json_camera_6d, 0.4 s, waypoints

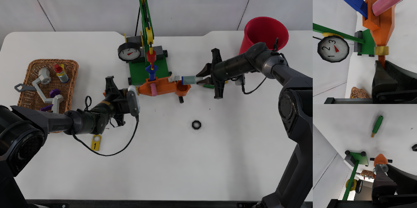R 153 -85 852, -59 19 78, 1 97 -23, 19. L -108 -35 852, 29 -39 87, 19 92 35, 16. Camera 853, -2 -43 -90
{"right": {"position": [0.153, -0.085, 0.852], "rotation": [0.806, 0.127, 0.578, 0.008, 0.974, -0.225], "gripper": 0.019}, "left": {"position": [-0.108, -0.035, 0.852], "rotation": [0.937, -0.060, -0.343, 0.187, 0.918, 0.350], "gripper": 0.016}}

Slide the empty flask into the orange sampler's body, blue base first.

{"right": {"position": [0.141, -0.082, 0.846], "rotation": [0.784, 0.138, 0.605, 0.013, 0.971, -0.238], "gripper": 0.000}, "left": {"position": [-0.108, -0.035, 0.852], "rotation": [0.937, -0.060, -0.343, 0.187, 0.918, 0.350], "gripper": 0.000}}
